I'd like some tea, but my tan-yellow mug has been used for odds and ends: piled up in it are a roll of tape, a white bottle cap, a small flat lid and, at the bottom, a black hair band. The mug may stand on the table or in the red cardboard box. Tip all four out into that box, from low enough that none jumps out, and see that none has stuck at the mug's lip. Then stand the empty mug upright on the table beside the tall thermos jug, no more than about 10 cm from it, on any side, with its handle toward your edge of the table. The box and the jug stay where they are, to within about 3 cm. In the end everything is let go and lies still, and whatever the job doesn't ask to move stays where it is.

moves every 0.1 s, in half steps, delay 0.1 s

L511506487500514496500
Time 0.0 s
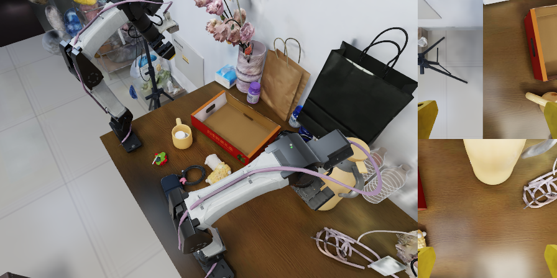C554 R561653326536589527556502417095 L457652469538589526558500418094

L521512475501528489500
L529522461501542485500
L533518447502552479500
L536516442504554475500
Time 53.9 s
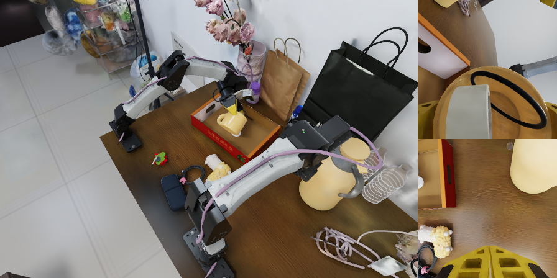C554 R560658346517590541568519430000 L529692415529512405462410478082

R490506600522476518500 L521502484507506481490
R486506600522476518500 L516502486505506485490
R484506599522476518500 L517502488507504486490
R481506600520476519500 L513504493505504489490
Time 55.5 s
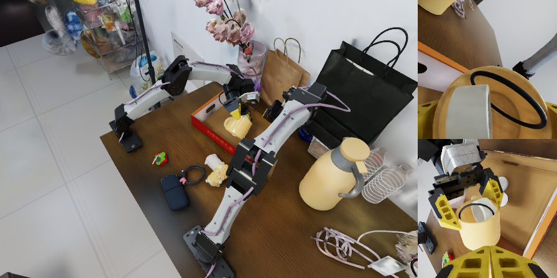C554 R550671401463572559577559475000 L533692410525512404450417477082

R480502541513486511500
R481504533511488510500
R482506527509490509500
R483506530510490507500
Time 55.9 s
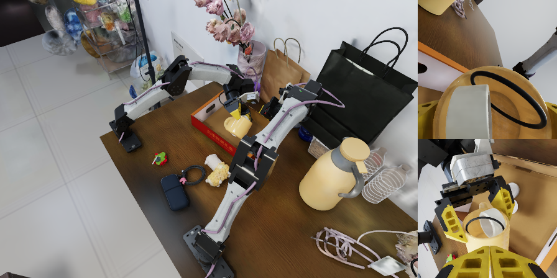C554 R548673406458568560576563481000 L533692410525512404450417477082

R483508530508490506500
R486508529508490506500
R487506527508490506500
R485508526505490507500
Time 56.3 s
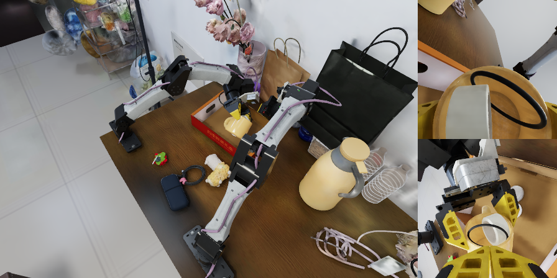C554 R547674409456567560575564484000 L533693410525512404450417476082

R487508522505492507500
R485506517504492506500
R485504508504494506500
R487502507504494506500
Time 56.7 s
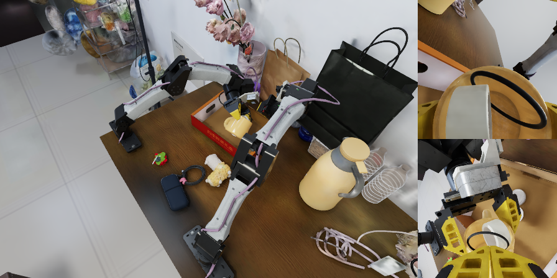C554 R546675411455566560575564486000 L533693410525512404450417476082

R488502505504494506500
R488502505504494506500
R490504506502496505500
R491504504
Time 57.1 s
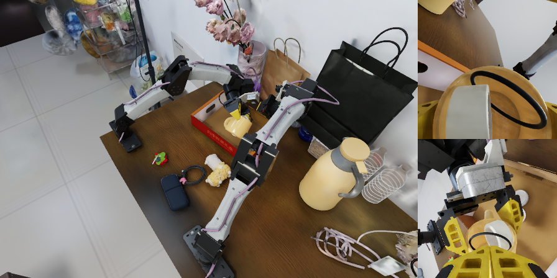C554 R546675412453565560574566488000 L533693410525512404450417476082

R495500502
hold
hold
hold
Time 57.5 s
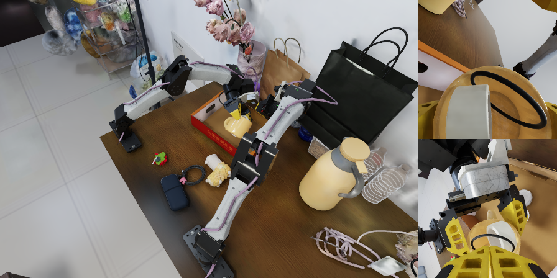C554 R545675412451564560574567489000 L533693410525512404450417476082

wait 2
R491516513
R481530529
R480532526
R479534528
R488534528
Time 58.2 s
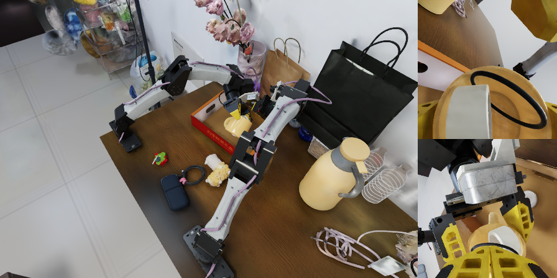C554 R541678415450563559574567491000 L533693410525512404450417476082

R494532521
R494530517
R494528513
R494526504
